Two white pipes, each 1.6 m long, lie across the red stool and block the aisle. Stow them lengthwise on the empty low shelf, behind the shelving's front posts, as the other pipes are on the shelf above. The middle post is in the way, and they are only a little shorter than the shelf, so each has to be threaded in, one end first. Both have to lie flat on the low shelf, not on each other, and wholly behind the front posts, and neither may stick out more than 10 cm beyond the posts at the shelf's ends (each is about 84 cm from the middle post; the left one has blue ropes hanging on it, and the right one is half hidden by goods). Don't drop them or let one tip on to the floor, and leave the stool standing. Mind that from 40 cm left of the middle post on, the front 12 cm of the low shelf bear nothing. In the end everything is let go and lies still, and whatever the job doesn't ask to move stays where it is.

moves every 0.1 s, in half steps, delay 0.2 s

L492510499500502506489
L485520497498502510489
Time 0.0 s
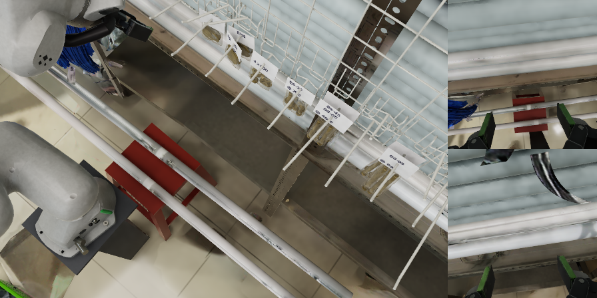C572 R636692236552556565577502436088e498661141 L453691384532587538577499437088e370648258

L471536496496504517491
L463544497497506521500
L451558494493508526500
L444568492492510531500
L434584490483514533500
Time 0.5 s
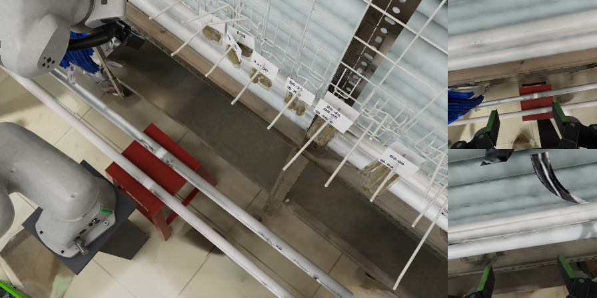C572 R636692236552556565577502436088e498661141 L446699383521592534574507433077e372647258

L429592490477516535500
L424596488471520537500
L426594489473522539500
L432590487474522535500
L437588488476522531500
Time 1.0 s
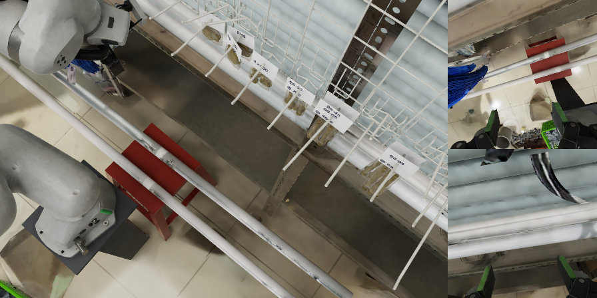C572 R636692236552556565577502436088e498661141 L429722379494599514559515420077e378639264

L440588485471524524500
L440590488466526518500
L441598489463526512500
L443604488464528507500
L450606487467528501500
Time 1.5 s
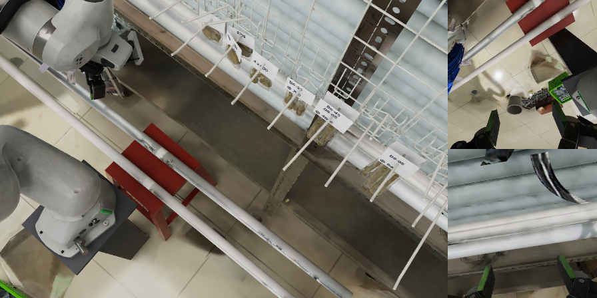C572 R636692236552556565577502436088e498661141 L412746374471595490536502407077e389626284

L457602489471528496500
L463600490474528491500
L465602490476528484500
L474604491479534478500
L481604493481536474500
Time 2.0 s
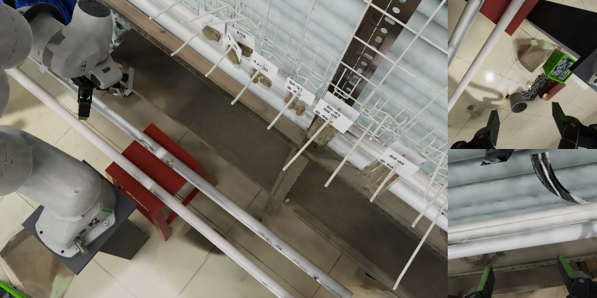C572 R636692236552556565577502436088e498661141 L401770370467590473513476404077e401620313

L493598495487538472500
L499592498491538471500
L509582498493538470500
L513578500491536468500
L521574506496530464500
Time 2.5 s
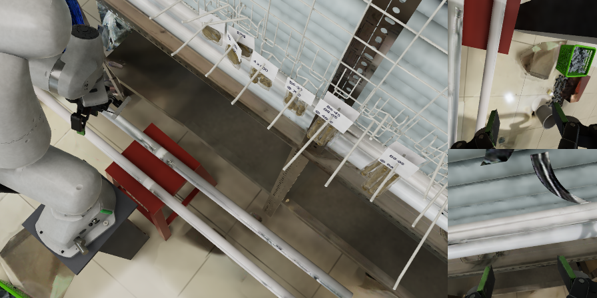C572 R636692236552556565577502436088e498661141 L397796367477592468473463411077e415629343

L528570508499526462500
L536568509505520459500
L543568514506516458500
L548566517508508457500
L548562520508502457500
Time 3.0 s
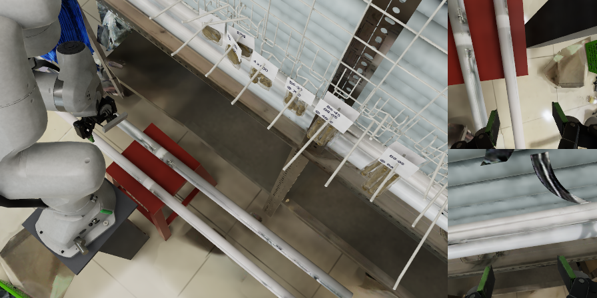C572 R636692236552556565577502436088e498661141 L404816367501595470437477425077e400645364

L552562524512498458500
L556566526512494458500
L557566528510494465500
L550560531507494474500
L538546526503496485500
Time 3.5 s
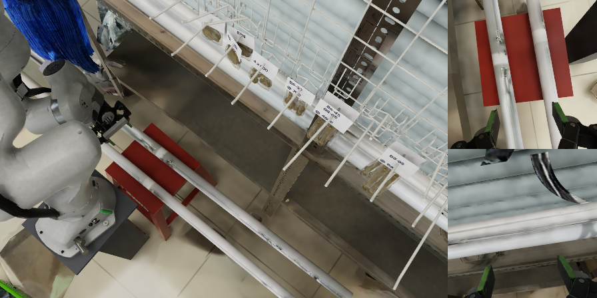C572 R636692236552556565577502436088e498661141 L417833372536591479435508425077e368668370

L535536520501498489500
L517520511500500494500
L504506505
L497496500
L497496500
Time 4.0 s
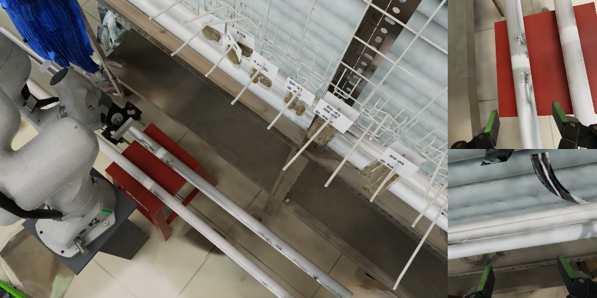C572 R636692236552556565577502436088e498661141 L425843377547586482438517423077e358685370

hold
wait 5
L510518497
L520538493
L535566489
L539582488
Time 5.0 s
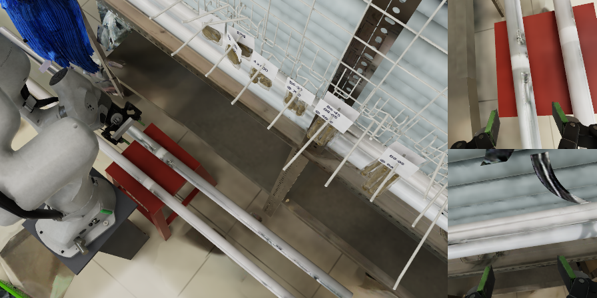C572 R636692236552556565577502436088e498661141 L425844376547586481438517423077e358687370

L535572489
L525558492
L516538494
L516534494
L510522497
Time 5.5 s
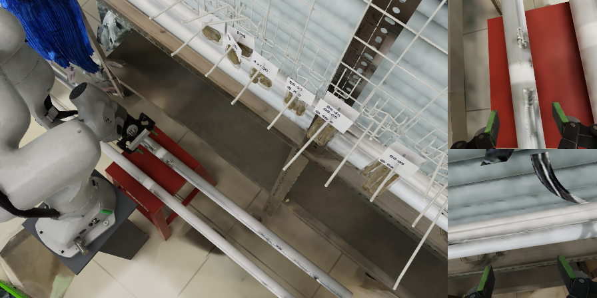C572 R636692236552556565577502436088e498661141 L434859373547586481438517424077e364703376

L503510500
L496500501
hold
L499500496
hold
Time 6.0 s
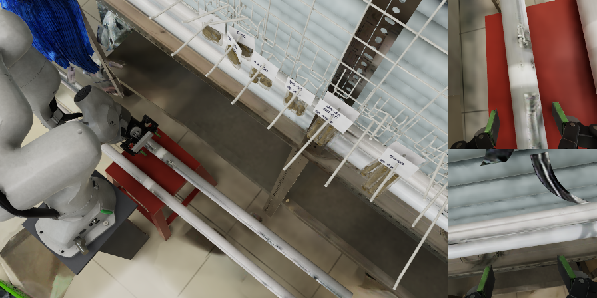C572 R636692236552556565577502436088e498661141 L436863373547586482438518424077e366707377

hold
hold
hold
L500500500500498500460
L500500500500498500460
L500500500500500500460
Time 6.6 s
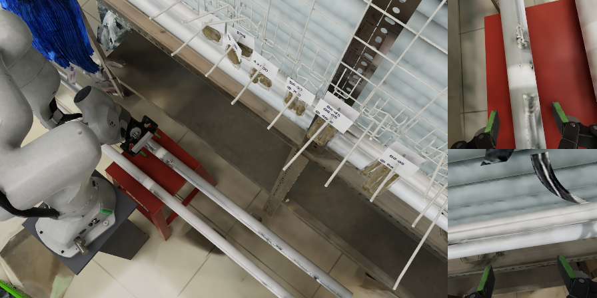C572 R636692236552556565577502436088e498661141 L435863372547586482438517423075e365707377

L500500500500500500460
L499502498500500500460
L499502498500500500460
L499500498500500500460
L499500498500500500460
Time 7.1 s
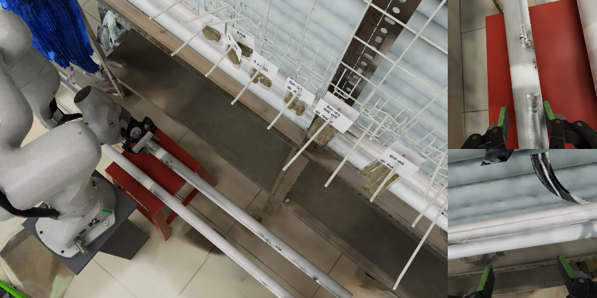C572 R636692236552556565577502436088e498661141 L436863373547586482438517423052e365707377

L499490498
L499480498
L505462506
L513448515
L518450519
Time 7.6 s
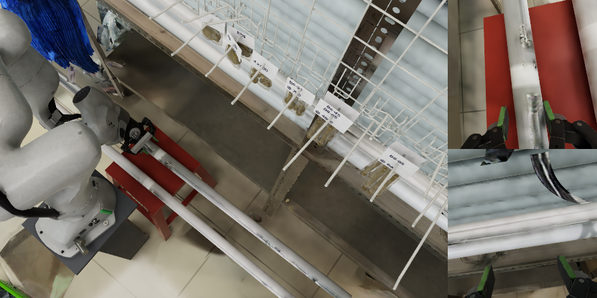C572 R636692236552556565577502436088e498661141 L435861372547587482438517423052e365706377

L519460516
L515478511
L508488506
L504494502
L503494503
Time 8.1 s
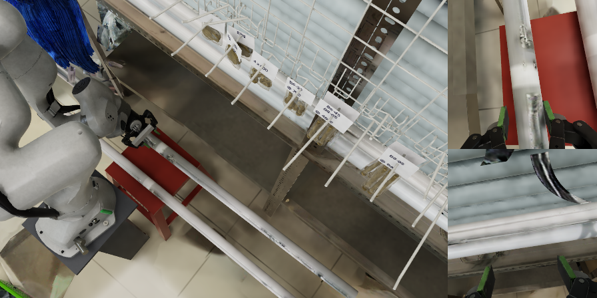C572 R636692236552556565577502436088e498661141 L437853375547587482438517423052e366698378

L505494503
L505494503
L504494502
L501496502
hold
hold
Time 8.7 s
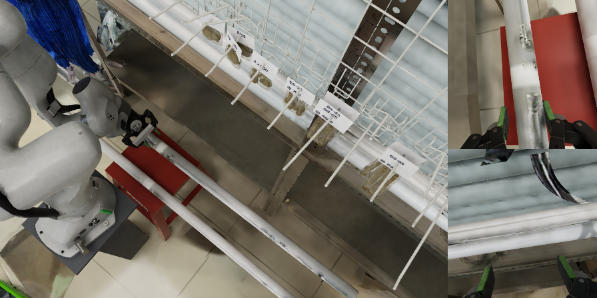C572 R636692236552556565577502436088e498661141 L438852375547587482438517423052e366697377

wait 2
L485496497
L468492493498498501490
L440486488495496504490
L425480485494494505490
L405478483492494506490
L392476481491492505490
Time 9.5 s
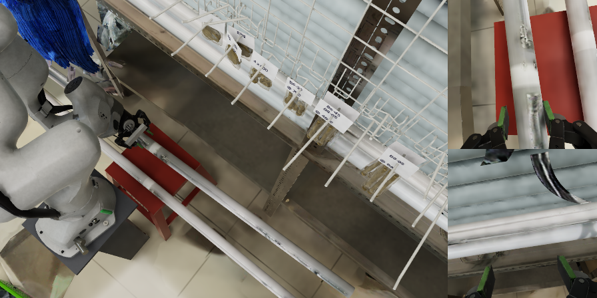C572 R636692236552556565577502436088e498661141 L430851374546587481440514421052e362694374

L378480482490492506490
L375480485490492506490
L373484489490492506490
L374486493488492507490
L371490496488492507490
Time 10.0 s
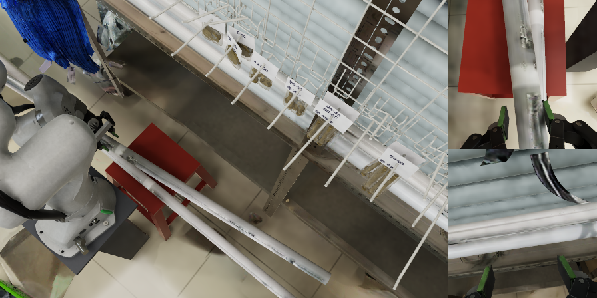C572 R636692236552556565577502436088e498661141 L400845370542588477447504415052e350682362

L371490499490492506490
L373490505491490505490
L372490506490490503490
L370492510491490502490
L372492516494490502490e471514462
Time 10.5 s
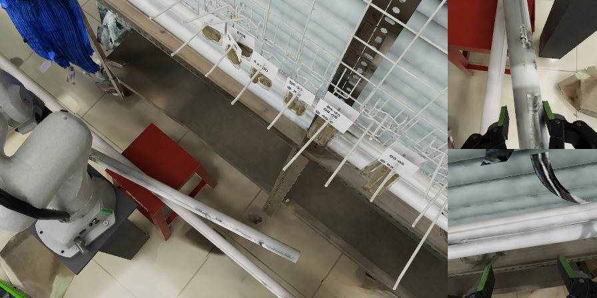C572 R636692236552556565577502436088e498661141 L366842369540588473456493411051e343676350

L376496521498490501490e467524457
L379500521499490498490
L397504527502490499490
L417502536503490497490
L446502538507490496490e480534473
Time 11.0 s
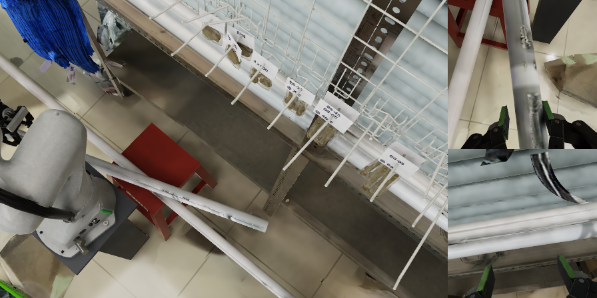C572 R636692236552556565577502436088e498661141 L334841373541587475465490407051e336679341

L453502534509490495490e476534465
L478502529510492497490
L499502527509492498490
L531500540509494498490
L540500545512492498490e493508482
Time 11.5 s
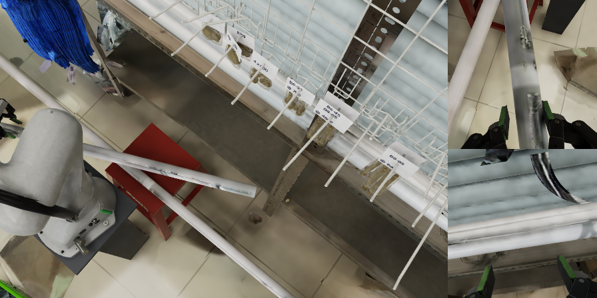C572 R636692236552556565577502436088e498661141 L322841381546588485474497404051e332686334

L561502535512492498490e491502476
L576502525510494499490
L602502513509496498490
L619500515508500501490
L627498505508500501490
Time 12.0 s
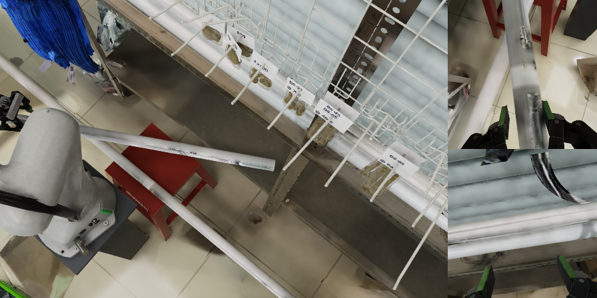C572 R636692236552556565577502436088e498661141 L335841389549587495480506402051e331686331

L625500497507500502490
L624500492506502500490
L624500492506504500490
L623502493507504502490
L624502495507504502490
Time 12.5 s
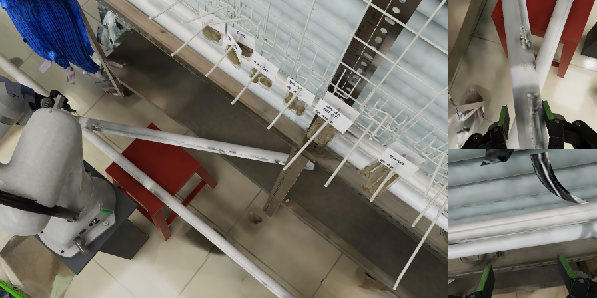C572 R636692236552556565577502436088e498661141 L372841390551586501479514403050e333684336

L627504495507506502490
L627504495506506500490
L624504498506506500490
L624502498506506500490
L625504499506508500490
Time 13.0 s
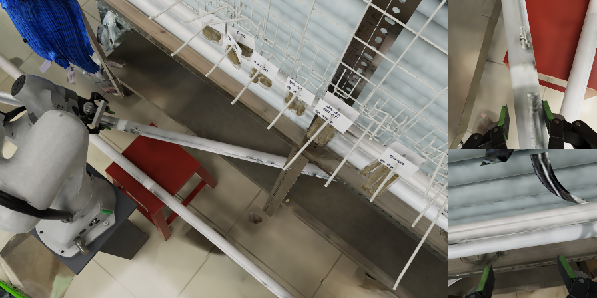C572 R636692236552556565577502436088e498661141 L405840388551586503474519405050e341687351

L625504499506508500490
L626506498506510500490
L627504495506510500490
L627506492504510499490
L627508492504510499490
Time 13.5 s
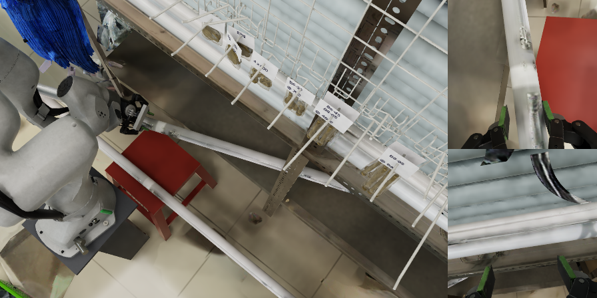C572 R636692236552556565577502436088e498661141 L439840387553585503466524409050e358694371

L624514492504512499490e621528557
L623516488504514502490e631524550
L616524486504514502490
L609530484503514500490
L582538483502512499490
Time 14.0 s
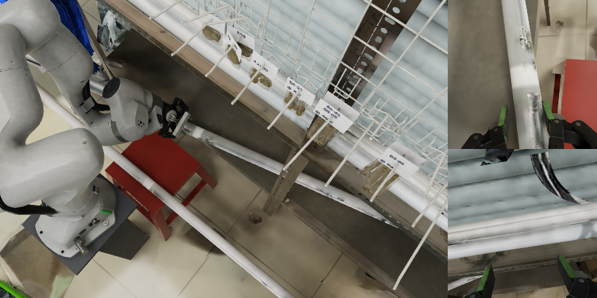C572 R636692236552556565577502436088e498661141 L468842384554584499457527414050e383700385

L563540488502510499490
L542540491501506502490
L531540490
L515538496
L507534499
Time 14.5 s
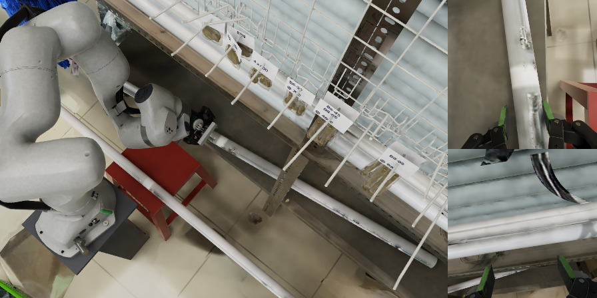C572 R636692236552556565577502436088e498661141 L490851379553584494448527419050e403710388

L500520500
L500508500
L500504500
L500504500
L500504500
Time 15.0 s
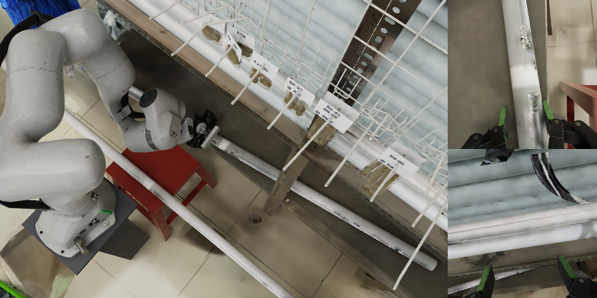C572 R636692236552556565577502436088e498661141 L491856378553584495448528419050e406715387

L500504500
L500504500
L500504500
L500504500500500500527
L500504500500500500527
L500504500500500500527
L499502498500500500520
L484498509501500502510
L469496519501500504500
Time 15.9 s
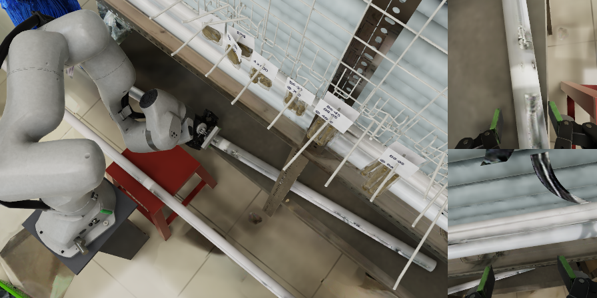C572 R636692236552556565577502436088e498661141 L491857378553584495448528419067e406715387

L443494532504498507500
L432492537504496507500
L409494548505494512500
L400496555507496515500
L392498565508496519500
